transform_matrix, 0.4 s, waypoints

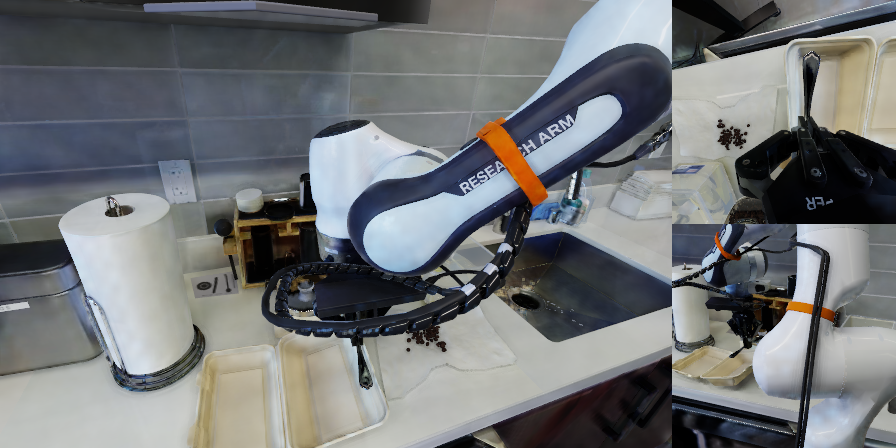R 541 232 133, -5 -9 -99, 46 88 -11, 7. Camera 246 501 550, 71 -53 -46, -58 -81 3
matrix: -0.887 0.459 -0.047 0.541 0.462 0.882 -0.094 0.232 -0.002 -0.106 -0.994 0.133; gripper: 0.007

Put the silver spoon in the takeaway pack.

matrix: -0.923 0.382 -0.056 0.557 0.386 0.915 -0.122 0.249 0.005 -0.134 -0.991 0.061; gripper: 0.000
